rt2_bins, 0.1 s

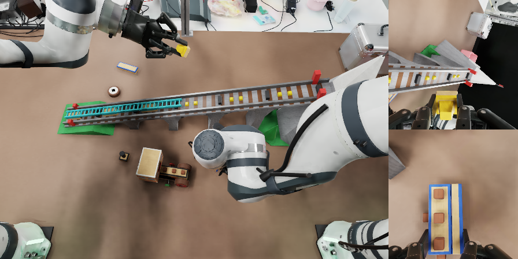R 271 -105 37, 21 -16 -97, -64 -77 -1, 48. L 524 20 342, -8 -90 -44, 31 -44 84, 31. Camera -1 -5 847, 45 -3 -89, 0 -100 3

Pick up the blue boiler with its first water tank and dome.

0 128 128 128 128 128 128 233 128 128 128 128 128 128 255
